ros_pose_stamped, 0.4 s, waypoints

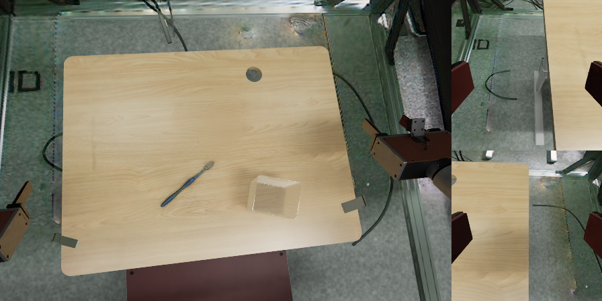R 615 -423 193, 74 0 -68, 1 -100 2, 84. L 546 415 144, 73 0 -68, 0 -100 0, 84. Base. Camera 479 9 749, 18 -11 -98, -10 -99 9
right_pose: {position: {x: 0.6148, y: -0.4227, z: 0.1933}, orientation: {x: 0.916, y: 0.007, z: 0.402, w: 0.006}}
right_gripper: {position: 0.0840}
left_pose: {position: {x: 0.5463, y: 0.4146, z: 0.1439}, orientation: {x: 0.916, y: 0.000, z: 0.400, w: 0.001}}
left_gripper: {position: 0.0840}
base: {forward: 0.0000, left: 0.0000, turn_left: 0.000}

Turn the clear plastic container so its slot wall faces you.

right_pose: {position: {x: 0.6147, y: -0.4227, z: 0.1932}, orientation: {x: 0.916, y: 0.007, z: 0.402, w: 0.006}}
left_pose: {position: {x: 0.5463, y: 0.4147, z: 0.1440}, orientation: {x: 0.916, y: 0.000, z: 0.400, w: 0.001}}
base: {forward: 0.0186, left: -0.0040, turn_left: 0.000}
